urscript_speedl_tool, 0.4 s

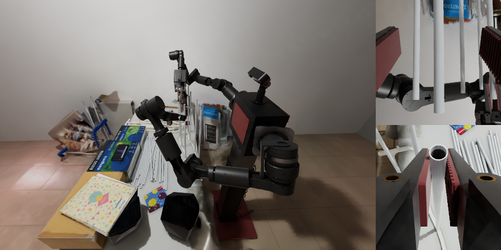R -59 422 966, -3 73 -69, -100 0 5, 10. L -46 459 784, 38 50 78, -90 0 44, 63. Camera 892, 0 56 83, 100 0 0

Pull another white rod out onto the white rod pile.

speedl(in_tool([0.000, -0.001, 0.000, 0.00, 0.00, 0.00]), a=5) # right
rq_move(255) # right
speedl(in_tool([-0.004, -0.002, 0.111, 0.00, -0.02, -0.01]), a=5) # left
rq_move(191) # left
